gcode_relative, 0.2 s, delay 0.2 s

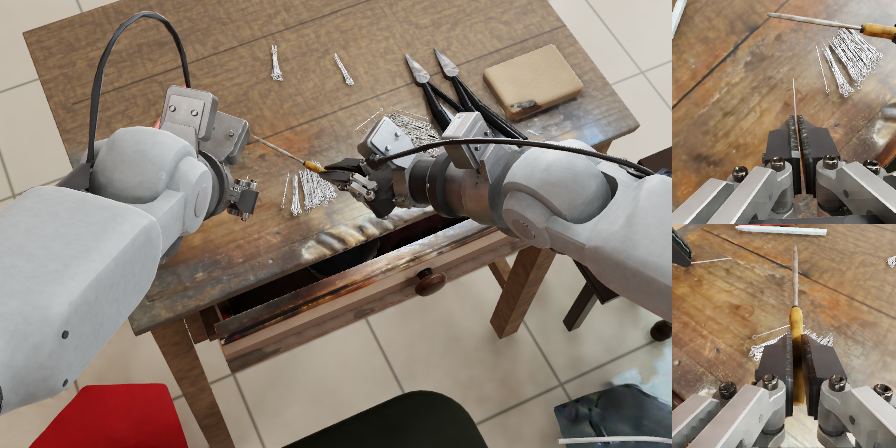R 713 40 63, 49 65 -58, 80 -60 0, 9. L 684 146 76, 44 -17 -88, -37 -93 -1, 2. Camera 180 83 937, 47 -5 -88, -10 -100 0

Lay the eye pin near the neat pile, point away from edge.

T1 G91 G1 X26.3 Y-1.5 Z-7.9 A0.4 B-0.1 C-1.1 S0.0
T2 G91 G1 X4.5 Y-4.7 Z-4.8 A-0.6 B-0.8 C6.3 S0.0
